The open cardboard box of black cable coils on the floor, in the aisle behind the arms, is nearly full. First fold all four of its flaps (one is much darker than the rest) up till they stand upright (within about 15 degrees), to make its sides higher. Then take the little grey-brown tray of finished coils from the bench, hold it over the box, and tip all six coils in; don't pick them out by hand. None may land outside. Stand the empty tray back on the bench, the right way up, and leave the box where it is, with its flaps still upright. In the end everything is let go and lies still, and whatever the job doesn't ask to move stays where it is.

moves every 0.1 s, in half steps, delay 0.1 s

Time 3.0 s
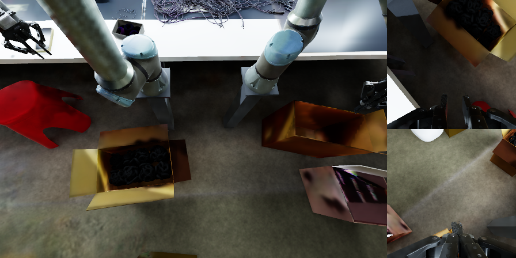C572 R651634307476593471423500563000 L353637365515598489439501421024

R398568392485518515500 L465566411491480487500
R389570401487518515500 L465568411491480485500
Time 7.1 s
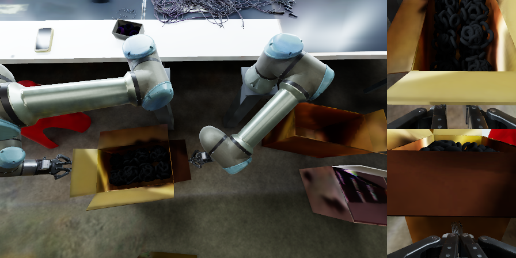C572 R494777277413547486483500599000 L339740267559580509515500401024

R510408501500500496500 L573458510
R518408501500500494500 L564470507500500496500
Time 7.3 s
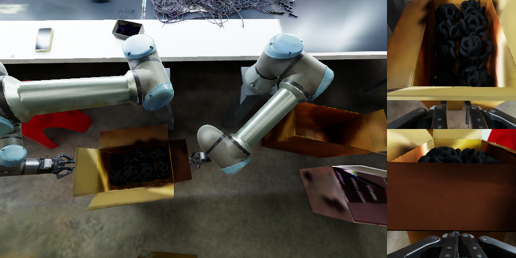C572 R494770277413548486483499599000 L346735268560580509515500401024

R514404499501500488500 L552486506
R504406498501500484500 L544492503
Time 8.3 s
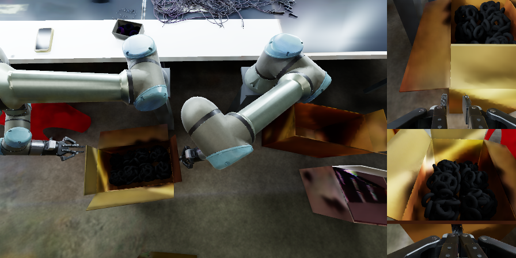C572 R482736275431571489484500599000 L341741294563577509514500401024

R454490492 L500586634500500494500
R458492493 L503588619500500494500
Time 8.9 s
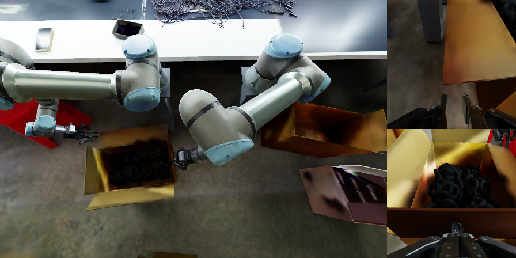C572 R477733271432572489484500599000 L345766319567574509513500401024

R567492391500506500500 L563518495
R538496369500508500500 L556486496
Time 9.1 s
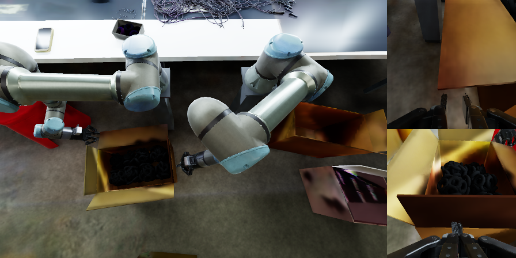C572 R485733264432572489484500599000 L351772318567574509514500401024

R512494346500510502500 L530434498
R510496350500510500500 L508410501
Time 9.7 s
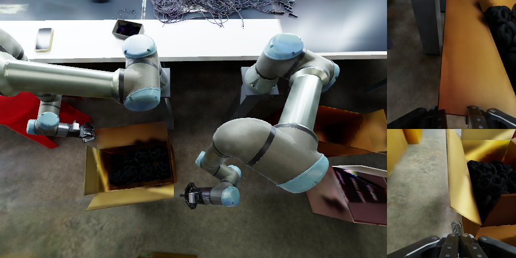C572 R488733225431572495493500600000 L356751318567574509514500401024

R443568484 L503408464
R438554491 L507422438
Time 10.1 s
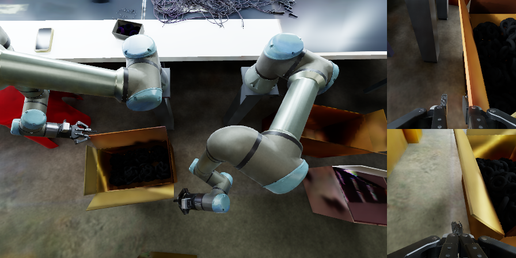C572 R478743220430572495494500600000 L357735311567574509514500401024

R470460556 L506486446
R479448567 L504490452
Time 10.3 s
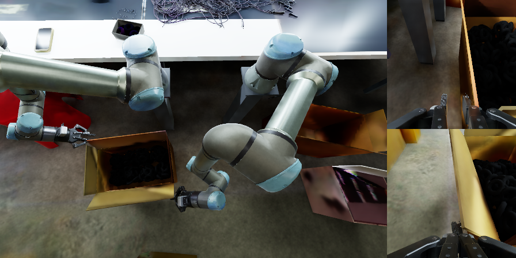C572 R475742224431572496494500600000 L358733306567574509514500401024

R489458567 L493480485
R488470557 L483468513
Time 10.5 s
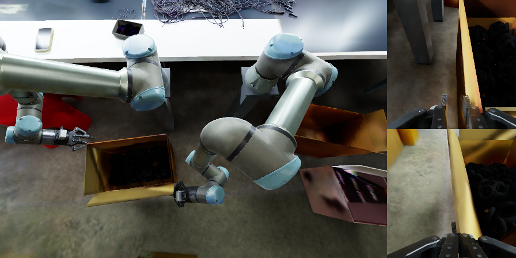C572 R473738230431572495494500600000 L359732302567574509514500401024

R490486545 L472434552500502502500
R493490540 L468408572500504502500
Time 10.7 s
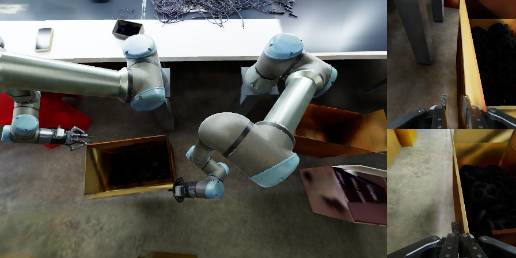C572 R472736236431572495494500600000 L357729304567574509513500401024

R512486521 L469380588500508502500
R530480504 L475372590500508502500
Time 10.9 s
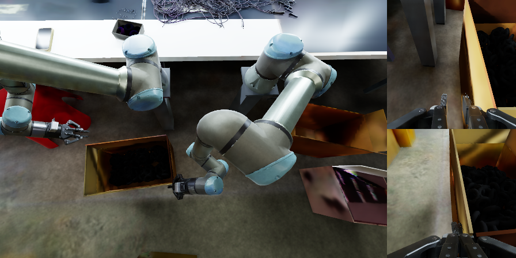C572 R472735239431572495494500600000 L354720311566574508512500401024

R569458495500504502500 L481368595500510502500
R594444497500508504500 L482370597500510502500
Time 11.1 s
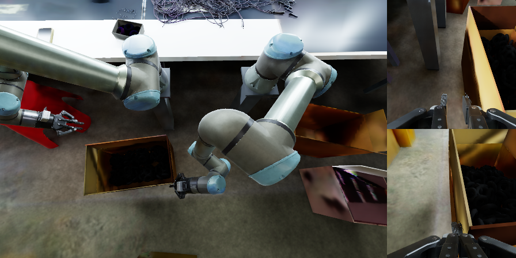C572 R476733239431572496494500600000 L352708319566575506509500400024

R620424507501516508500 L488374601500510502500
R621418515501520510500 L492378606500510502500
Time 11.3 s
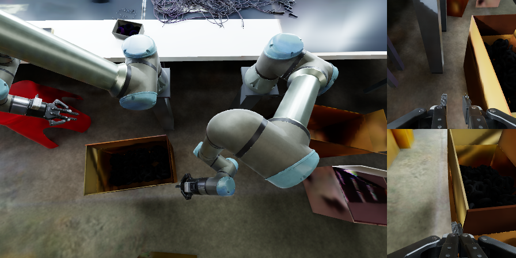C572 R485727240430571498497500600000 L351696328566575504505500400024

R625412522501522512500 L497382612500510502500
R625414522499522512500 L499386614500510502500
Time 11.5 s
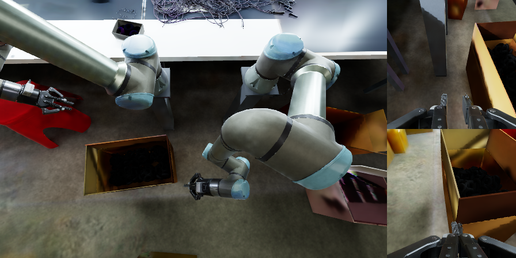C572 R497720241427568504504499600000 L350685338566575501502500400024

R619418521499522512500 L507390619500510504500
R611422519499522512500 L513396621500510504500
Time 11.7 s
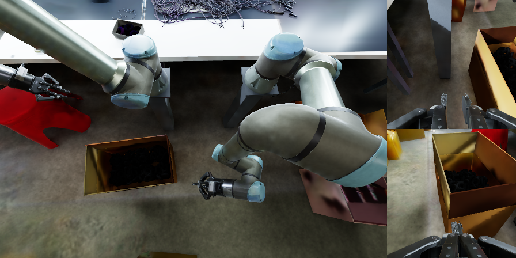C572 R508712244425566509511499599000 L350675349565576499499500400024

R583442514499516508500 L522402628500510502500
R560458509500510506500 L528408631500510502500
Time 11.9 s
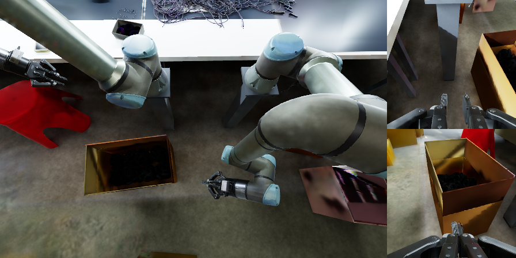C572 R518706245424563514518500598000 L352665360565576497496500400024

R526480504 L538418633502510502500
R510490501 L544424634502510502500
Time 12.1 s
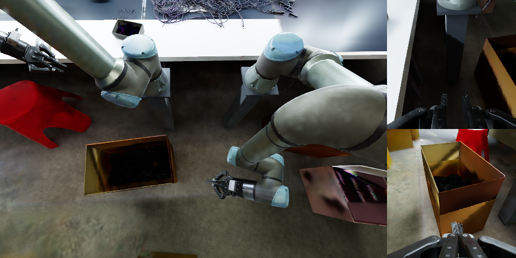C572 R523703246423562516520500598000 L354657372564577495493500400024

L558436635500510502500
L566444637500510502500
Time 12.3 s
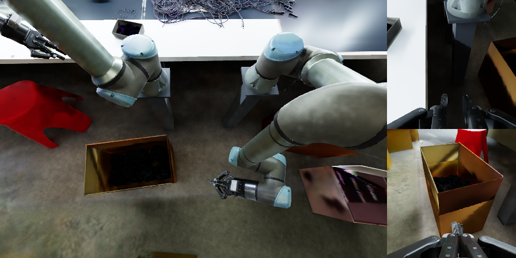C572 R523702246423562516520500598000 L359651384564577493489500401024

L580458635500510502500
L586466631502510502500
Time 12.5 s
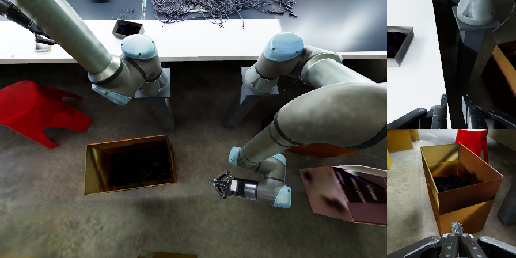C572 R523702246423562516520500598000 L365646397563577491486500401024

L599480624500510502500
L605488618500510502500
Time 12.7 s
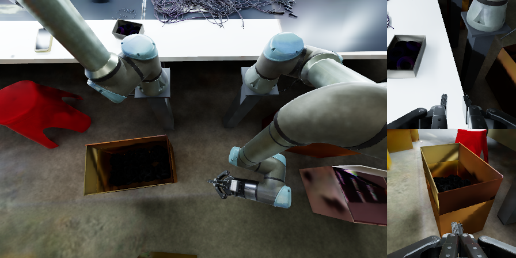C572 R523702246423562516520500598000 L373643409562578489483500401024

L610502605500510502500
L611510595502510502500
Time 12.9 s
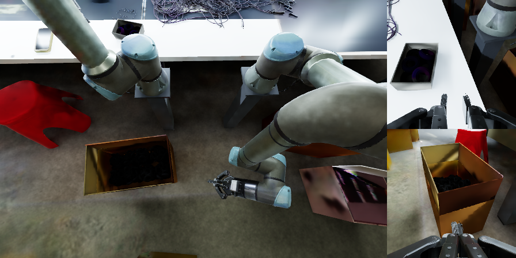C572 R523702246423562516520500598000 L383643419561578487480500402024

L587512567502508502500
L565510547
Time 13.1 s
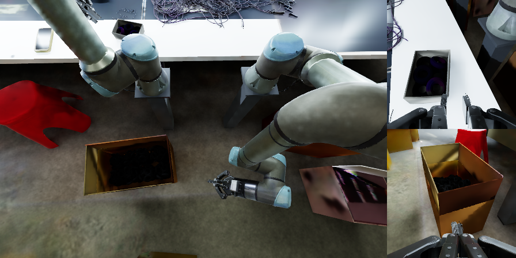C572 R523702246423562516520500598000 L393644427560578486477500403024

L529504520
L513502509
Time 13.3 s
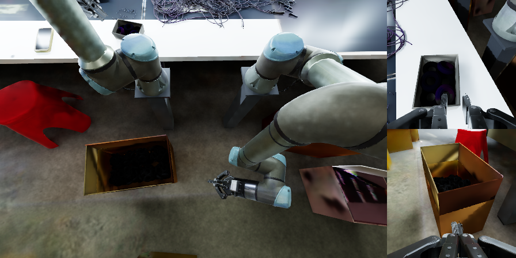C572 R523702246423562516520500598000 L398645431560579485475500403024

hold
hold
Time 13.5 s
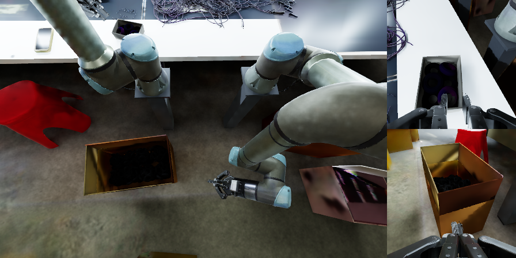C572 R523702246423562516520500598000 L399645432560579485475500403024

L510504495499500490494
L523510488499502482494
L546522475497502464495
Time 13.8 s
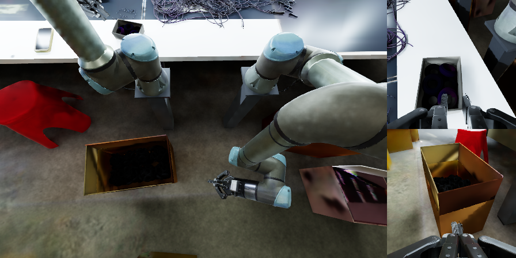C572 R523702246423562516520500598000 L400645431562577485475501403021

L559528468498502454500
L567534465496502446500
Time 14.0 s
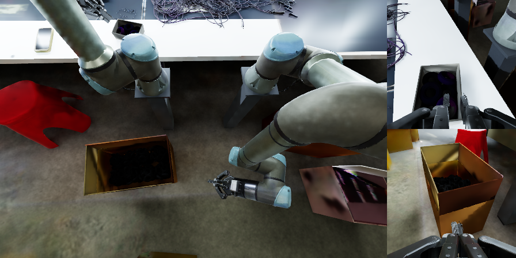C572 R523702246423562516520500598000 L404647429571569484475503403018

L567532465498502446500
L558538472497502460500
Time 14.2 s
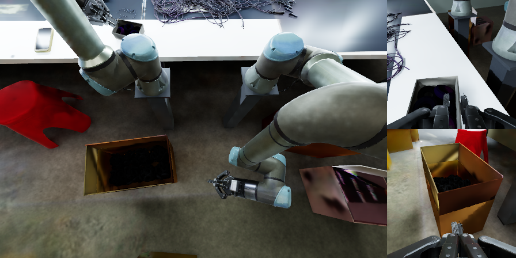C572 R523702246423562516520500598000 L410650426581556483475506403018

L550544478498500474500
L529544488499500490500
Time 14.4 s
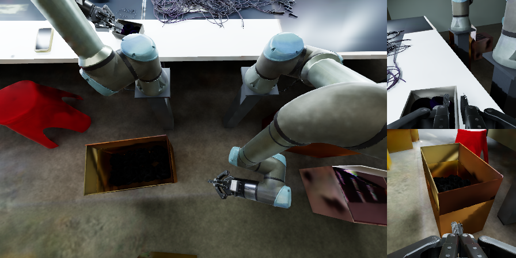C572 R523702246423562516520500598000 L416653423588545482476509403018

L517540493
L504534498
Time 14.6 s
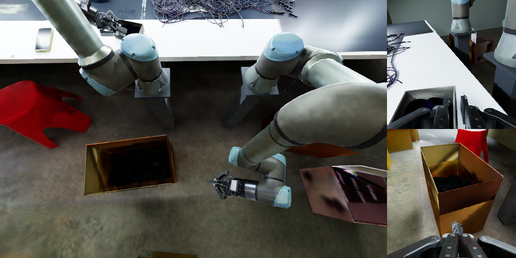C572 R523702246423562516520500598000 L418657422589542482476509403018

L504532500
L502520500
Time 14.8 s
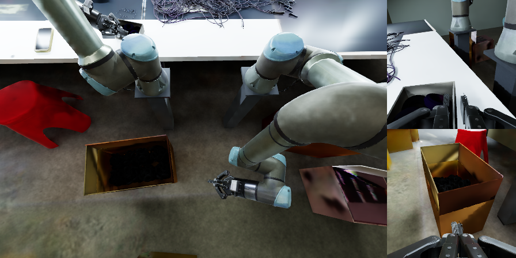C572 R523702246423562516520500598000 L418660422589542482476510403018

L502510500
hold
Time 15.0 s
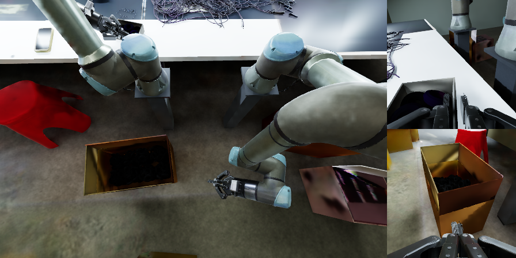C572 R523702246423562516520500598000 L419662422589542482476510403018

hold
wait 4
L500500500500500500482
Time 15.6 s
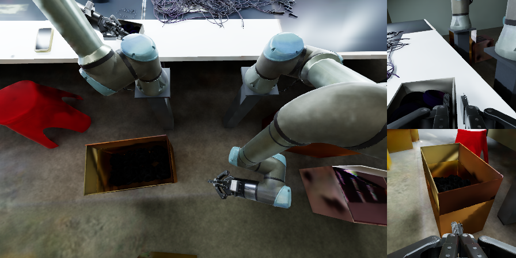C572 R523702246423562516520500598000 L419662422589542482476509403018

L500500500500500500482
L500502500500500500483
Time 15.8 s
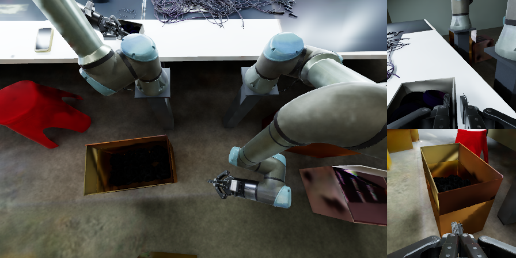C572 R523702246423562516520500598000 L419662422589542482476509403011

hold
hold
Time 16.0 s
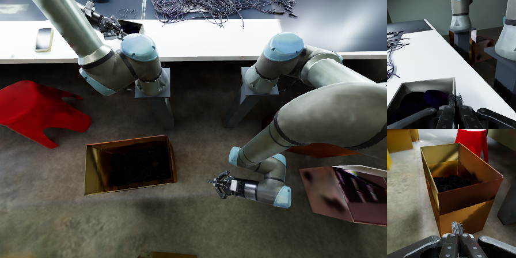C572 R523702246423562516520500598000 L419662422589542482476509403004

hold
L500486500
L500470500
L500448500
L498440502
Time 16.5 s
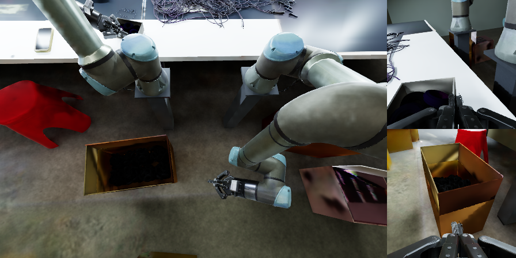C572 R523702246423562516520500598000 L419659422589542482476509403004

L498442502
L498450502
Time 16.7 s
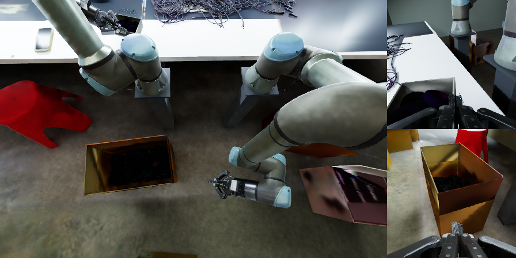C572 R523702246423562516520500598000 L419654422589542482476509403004

L498470500
L498486500
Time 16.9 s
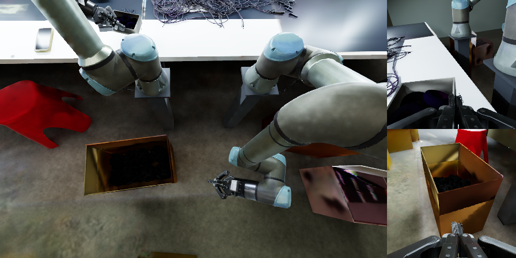C572 R523702246423562516520500598000 L419650422589542482476509403004

hold
hold
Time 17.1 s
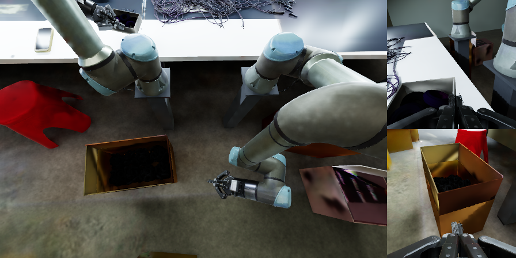C572 R523702246423562516520500598000 L419649422589542482476509403004

L483492493
L465484485
L424474466
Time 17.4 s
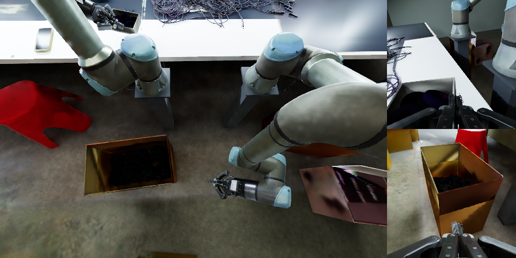C572 R523702246423562516520500598000 L417648421589542482476509403004

L400468450500498500497
L377472426500496500497
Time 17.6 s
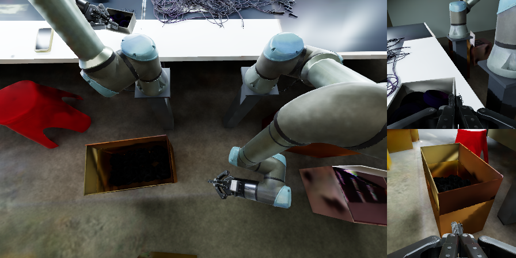C572 R523702246423562516520500598000 L410646418589542482476509403004

L376480414500494500497
L379494398500492500497
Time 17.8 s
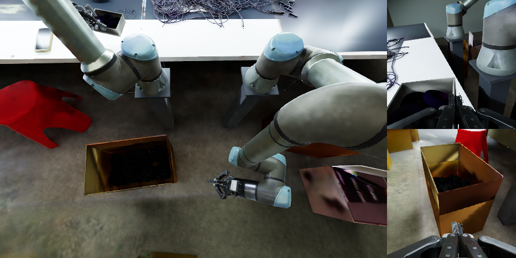C572 R523702246423562516520500598000 L399643411589542483477509403004

L386502391500490500497
L399512380500488500497
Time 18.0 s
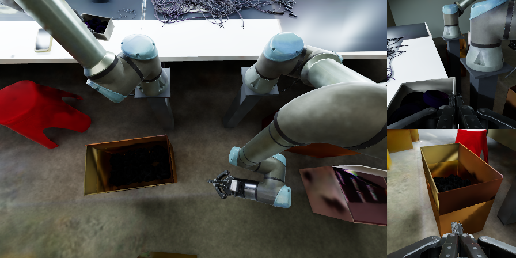C572 R523702246423562516520500598000 L388642402590542486480509402004

L407518374500488500497
L420526367500488498497
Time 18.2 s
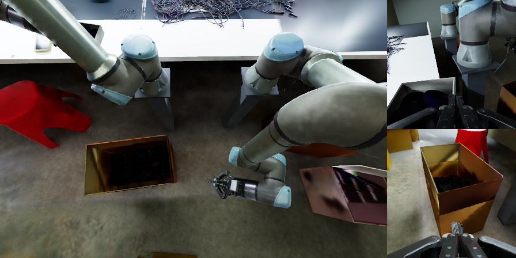C572 R523702246423562516520500598000 L378643391590542489484509402004

L428528364500486498497
L441534359500486500497
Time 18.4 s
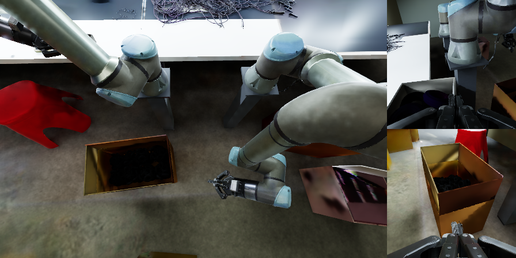C572 R523702246423562516520500598000 L371646379590542493488509401004

L447538355500486500497
L459544354500486502497
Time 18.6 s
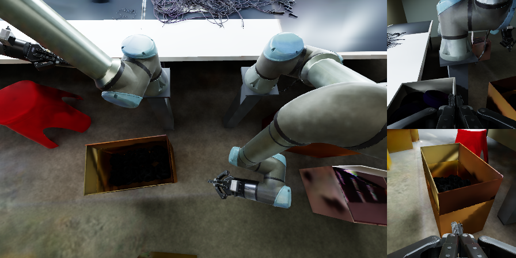C572 R523702246423562516520500598000 L365649366591542497492509401004

L465546353500484502497
L479550352499484508497
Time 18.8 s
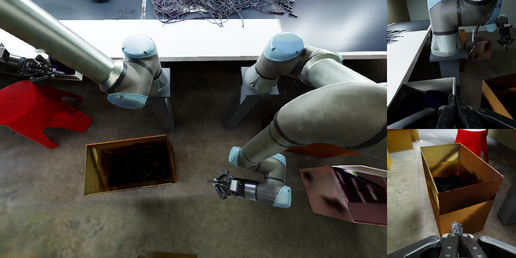C572 R523702246423562516520500598000 L362653352590543501497509400004

L484554350501486512497
L495556353501486518497
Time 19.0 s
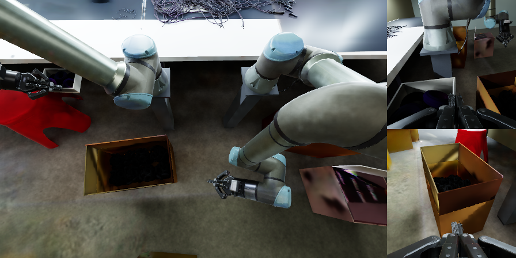C572 R523702246423562516520500598000 L359657339589545506502509400004

L499558354498486520497
L509562354498486520497
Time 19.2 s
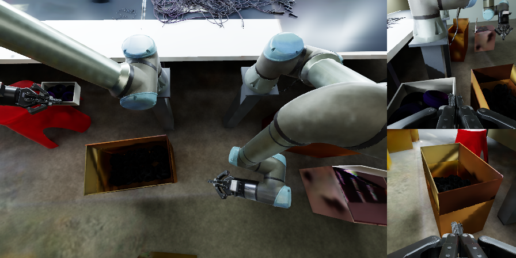C572 R523702246423562516520500598000 L359662325586550510506510401004

L515566355498488520497
L525568358498490522497
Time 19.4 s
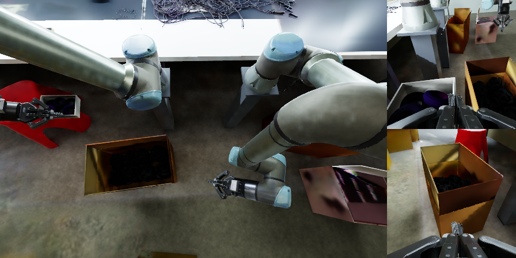C572 R523702246423562516520500598000 L359668312582556513509509401004

L529568360496492522497
L537572362496492524497
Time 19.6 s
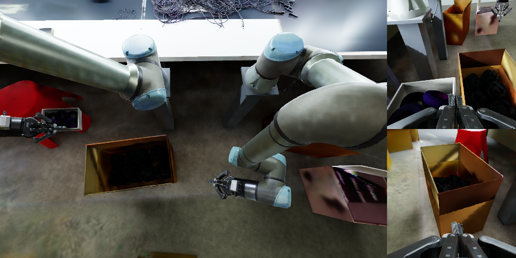C572 R523702246423562516520500598000 L361674298577562515512509401004

L539574363496494524497
L544576367496496524497
